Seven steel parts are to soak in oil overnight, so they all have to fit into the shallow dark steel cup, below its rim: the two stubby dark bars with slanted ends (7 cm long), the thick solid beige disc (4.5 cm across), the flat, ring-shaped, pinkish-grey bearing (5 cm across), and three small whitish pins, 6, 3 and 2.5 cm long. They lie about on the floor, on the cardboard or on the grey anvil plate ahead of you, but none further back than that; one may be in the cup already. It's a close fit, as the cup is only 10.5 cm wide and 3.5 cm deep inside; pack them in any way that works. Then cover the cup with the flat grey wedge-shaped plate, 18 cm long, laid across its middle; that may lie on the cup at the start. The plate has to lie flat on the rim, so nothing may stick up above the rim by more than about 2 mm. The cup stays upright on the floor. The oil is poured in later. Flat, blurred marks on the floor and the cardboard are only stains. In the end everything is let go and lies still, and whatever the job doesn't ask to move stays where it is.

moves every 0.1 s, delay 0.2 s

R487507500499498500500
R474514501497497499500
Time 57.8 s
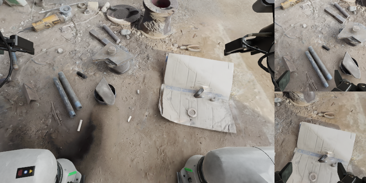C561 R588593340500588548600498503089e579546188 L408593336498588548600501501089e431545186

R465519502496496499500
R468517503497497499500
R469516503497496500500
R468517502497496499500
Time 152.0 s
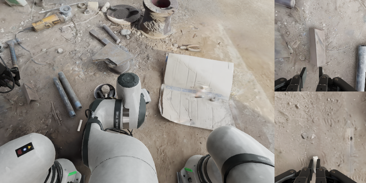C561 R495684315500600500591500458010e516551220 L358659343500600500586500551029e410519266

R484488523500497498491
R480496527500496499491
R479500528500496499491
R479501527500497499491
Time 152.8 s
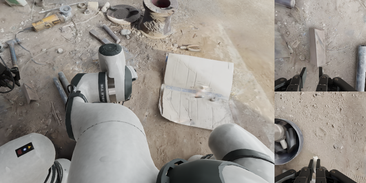C561 R480672332500600500594500466010e513550230 L358659343500600500586500551029e410519266

R487501515500498500491
R493501508
R495500507
R495500506499499499491
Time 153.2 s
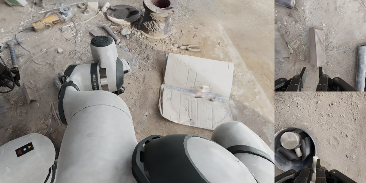C561 R474672340499600500595501470010e508554237 L358659343500600500586500551029e410519266

R493501507
R495501507500499499491
R496501506
R496500504
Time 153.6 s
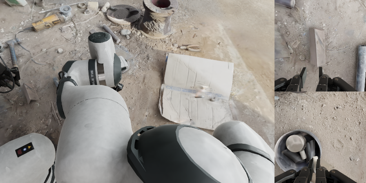C561 R472671343499600500596501471010e507555240 L358659343500600500586500551029e410519266

R496501506500499499491
R496501506
R498501503
hold
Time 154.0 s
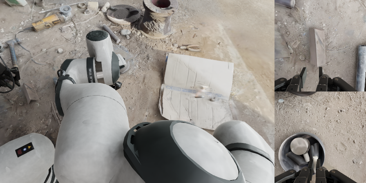C561 R470671345499600500596501472010e506556241 L358659343500600500586500551029e410519266

R501501498
hold
hold
hold
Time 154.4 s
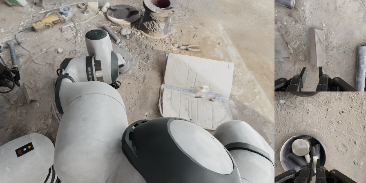C561 R469672346500600500596500472010e506557242 L358659343500600500586500551029e410519266

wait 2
Re506489509
Re513478517
Re519471525
R500499502e519473527
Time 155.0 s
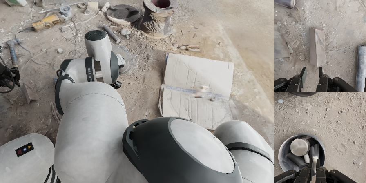C561 R470672345501600500596499472010e507555243 L358659343500600500586500551029e410519266

Re519476526
R496500499e523475528
R496496499e528472531
R497495502e530473534
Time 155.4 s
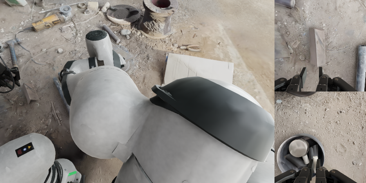C561 R470673346501600500596499472010e513547252 L358659343500600500586500551029e410519266

R496496502e530477534
R494497500e530480533
R494494500e532481533
R495492502e535482535
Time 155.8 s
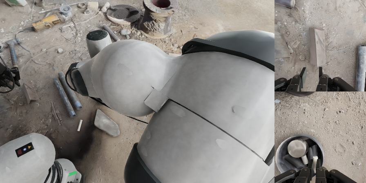C561 R471673346501600499596498472010e520540262 L358659343500600500586500551029e410519266

R496492503
R494493502
R493494499
R496495500
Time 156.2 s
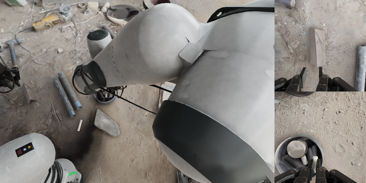C561 R471673346501600499596499472010e528536271 L358659343500600500586500551029e410519266

R501496504
R501497502
hold
hold
